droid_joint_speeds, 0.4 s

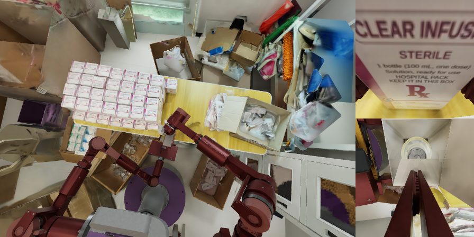R joints 66 93 -32 -73 127 70 -22, 458 -76 122, 0 -1 -100, 99 -11 0, 0. L joints -22 100 32 -101 0 107 -120, 455 -52 57, 96 -10 -26, -10 -99 0, 73. Camera 428 -113 1022, 13 2 -99, 16 -99 0

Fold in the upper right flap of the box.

[0.08, 0.15, 0.01, 0.02, -0.07, -0.04, 0.16, 1.00, 0.00, 0.00, 0.00, 0.00, 0.00, -0.01, 0.00, 0.27]
